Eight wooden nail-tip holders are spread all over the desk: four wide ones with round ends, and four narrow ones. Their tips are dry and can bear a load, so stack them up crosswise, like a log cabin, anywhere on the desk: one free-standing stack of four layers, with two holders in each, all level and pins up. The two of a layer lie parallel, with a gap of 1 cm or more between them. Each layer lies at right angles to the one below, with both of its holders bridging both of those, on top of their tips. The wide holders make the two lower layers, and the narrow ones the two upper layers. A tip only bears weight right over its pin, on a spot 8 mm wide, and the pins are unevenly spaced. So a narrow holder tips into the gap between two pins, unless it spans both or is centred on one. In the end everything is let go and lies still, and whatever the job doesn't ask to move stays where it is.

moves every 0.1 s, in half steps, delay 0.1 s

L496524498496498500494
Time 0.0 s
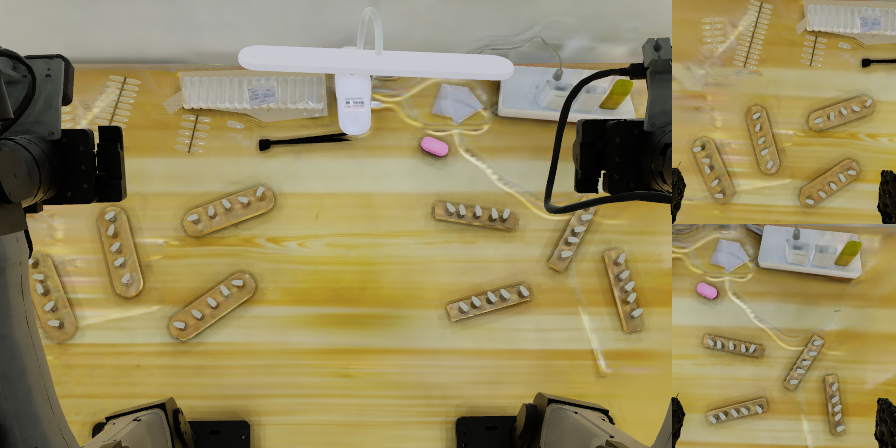C573 R574669320499589546600500503094 L436667315498589546600501504094

L495546495492496499494
L491572493486492498491
L489574493488488501494
L485572494490486501500
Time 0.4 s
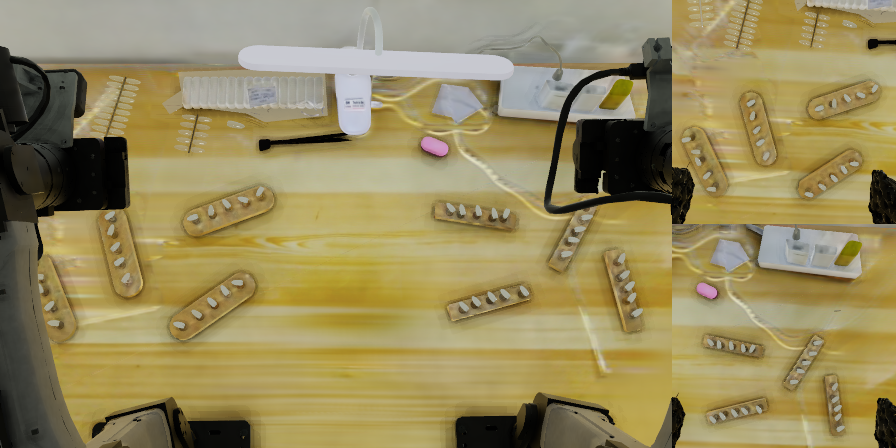C573 R574669320499589546600500503094 L436677314500593538600499504084

L484544496498486504500
L482544496498486504494
L478552495495484505494
L477570491490484503500
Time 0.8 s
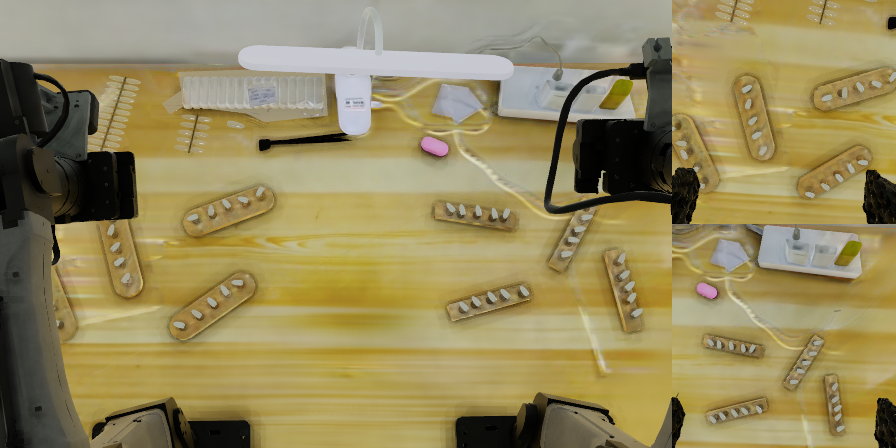C573 R574669320499589546600500503094 L435688313500595531600498508079

L479552493492484503500
L476556495492484503493
L476566497490484503493
L475586493482482500500
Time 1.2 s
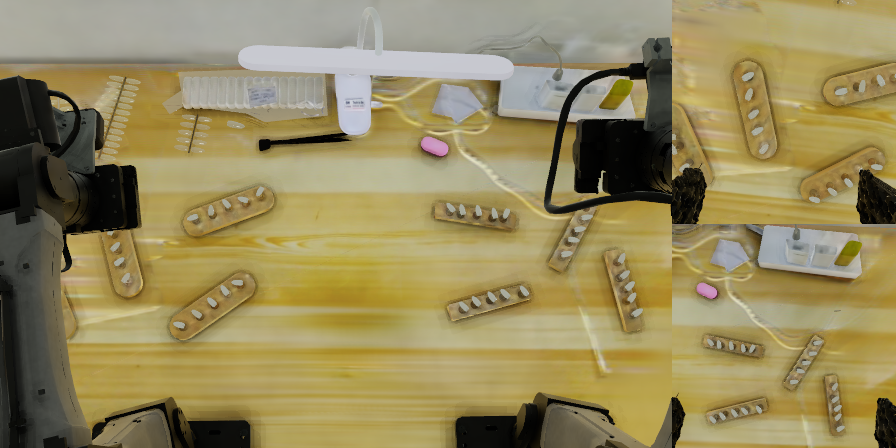C573 R574669320499589546600500503094 L434698312499597526599498512073

L478566495486484502500
L478566497486484502494
L478570495484482500494
L479576491480482500500
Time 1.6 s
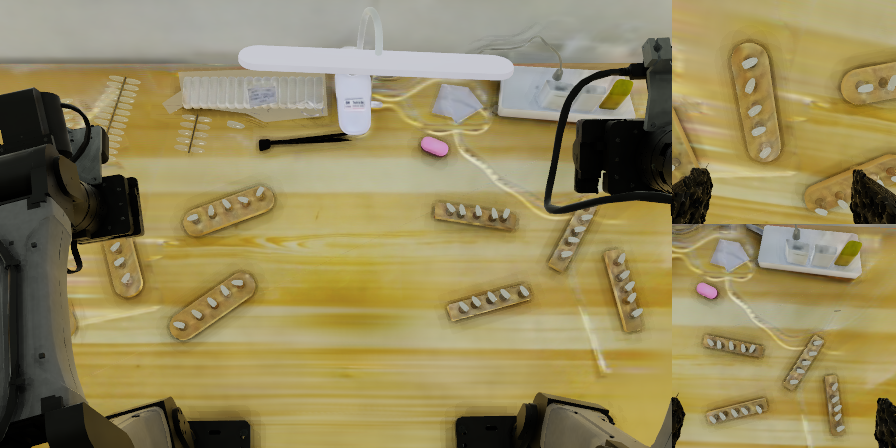C573 R574669320499589546600500503094 L433708311499598518599498517068

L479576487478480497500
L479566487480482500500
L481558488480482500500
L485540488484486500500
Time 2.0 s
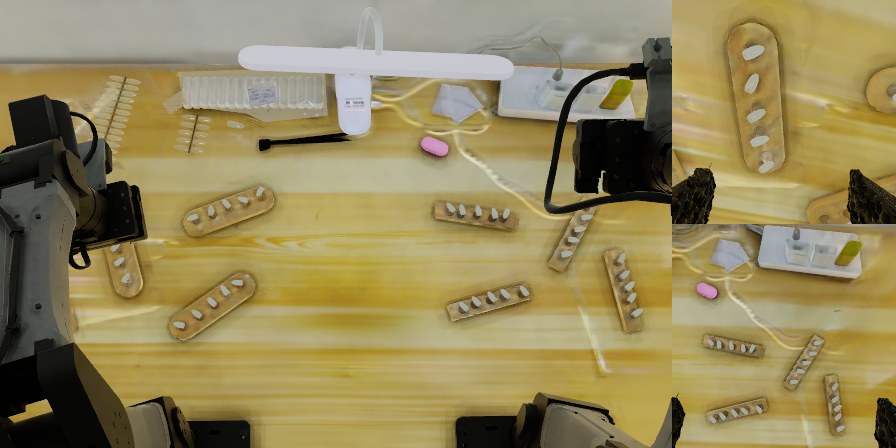C573 R574669320499589546600500503094 L431721311501600508597497524065

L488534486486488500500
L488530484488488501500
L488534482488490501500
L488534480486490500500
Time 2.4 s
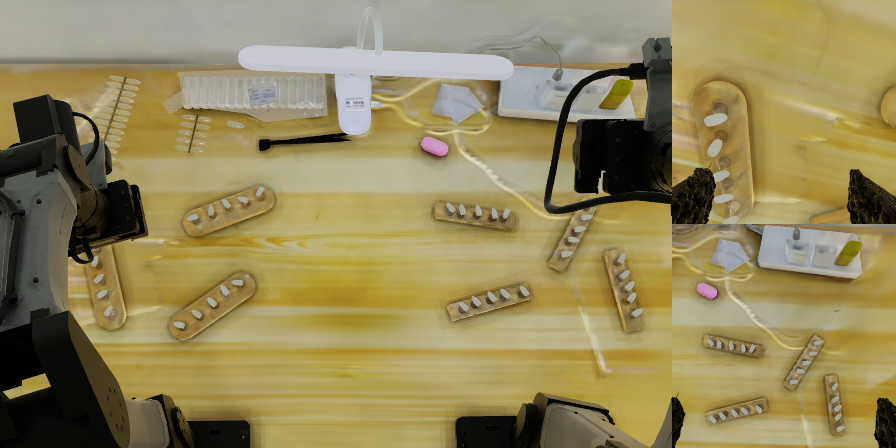C573 R574669320499589546600500503094 L430726312502600505596497528065

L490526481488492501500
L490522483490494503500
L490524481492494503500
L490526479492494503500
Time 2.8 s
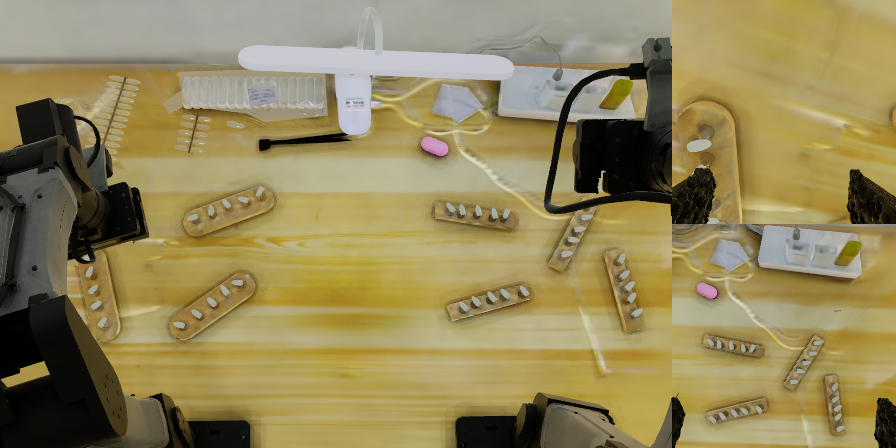C573 R574669320499589546600500503094 L429729312502600503596497529065

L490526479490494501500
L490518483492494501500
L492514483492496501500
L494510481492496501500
